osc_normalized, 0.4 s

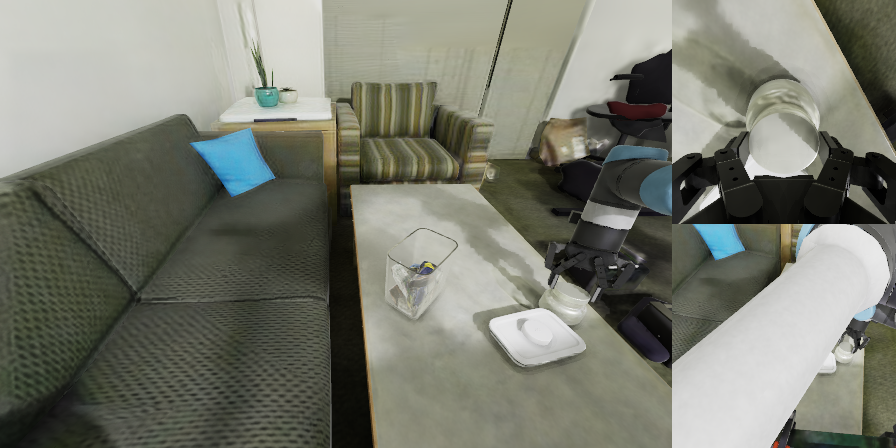R 710 -215 78, -20 15 -97, -72 -69 4, 60. Camera 385 371 529, 82 -14 -55, -17 -98 -1

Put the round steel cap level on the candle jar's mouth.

[0.004, -0.004, -0.045, 0.000, 0.000, 0.000, 0.52]
